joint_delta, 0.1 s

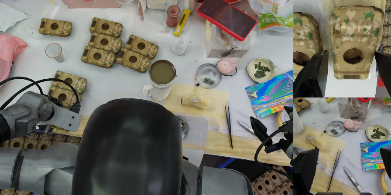R joints 21 -38 -71 -48 28 72 74, 168 -277 175, 75 34 -56, 39 -92 -3, 80. L joints -47 113 -80 -43 0 25 -41, 134 269 23, 3 8 -100, -98 21 -1, 58. Camera 34 -6 743, 25 3 -97, 10 -99 0

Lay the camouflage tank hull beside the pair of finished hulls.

L480551517498481451470507
